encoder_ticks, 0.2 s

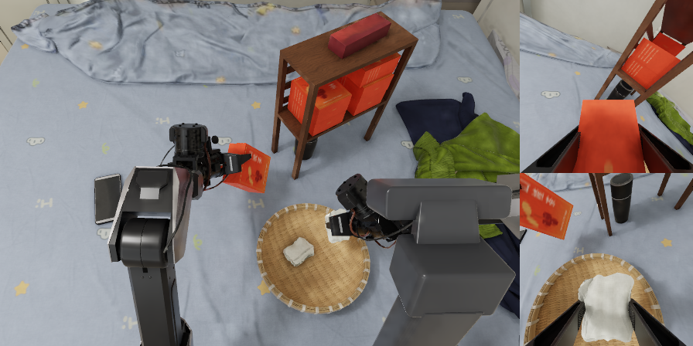R joints 56 109 -75 18 -23 37, 301 -19 168, 36 24 -90, 18 -97 -19, 42. L joints -3 103 -63 -19 -33 -6, 475 211 200, 60 -59 -54, -37 -80 47, 49. Camera 0 194 876, 53 -4 -85, -4 -100 2
2681,3287,1195,2251,1783,2464,42,2017,3222,1335,1835,1675,1975,49

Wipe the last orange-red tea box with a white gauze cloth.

2695,3242,1238,2190,1758,2504,0,1974,3213,1385,1731,1639,1930,6
